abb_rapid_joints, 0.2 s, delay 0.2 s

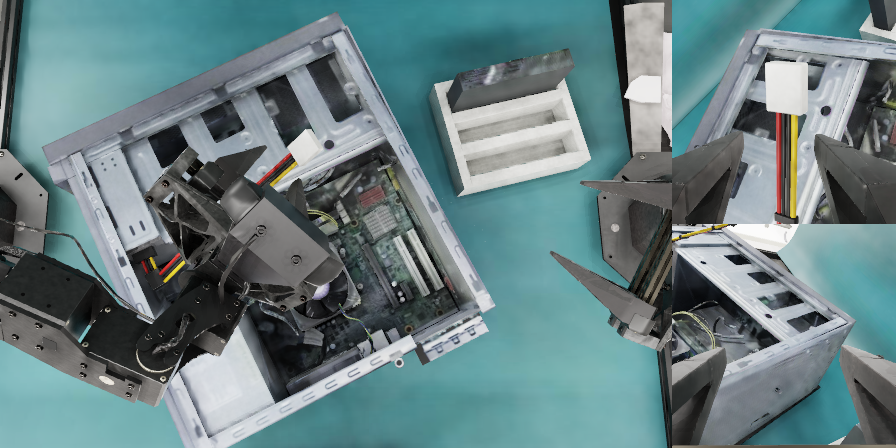R joints 70 -37 64 95 -92 -83, -45 -232 279, 39 92 -6, 87 -35 34, 63. L joints -25 6 3 59 86 -71, 1 42 280, 79 -34 -51, -57 -71 -40, 35. Camera -141 -4 795, 18 -1 -98, 0 -100 1
T_ROB_R: MoveAbsJ [70.4,-36.8,63.7,95.2,-92.3,-82.8], vmax, fine, tool0;
T_ROB_R: g_MoveTo 63.4;
T_ROB_L: MoveAbsJ [-24.5,6.4,3.0,59.0,85.8,-70.7], vmax, fine, tool0;
T_ROB_L: g_MoveTo 34.8;

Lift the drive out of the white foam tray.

T_ROB_L: MoveAbsJ [-29.9,1.4,2.0,56.1,90.5,-67.7], vmax, fine, tool0;
T_ROB_L: g_MoveTo 42.2;
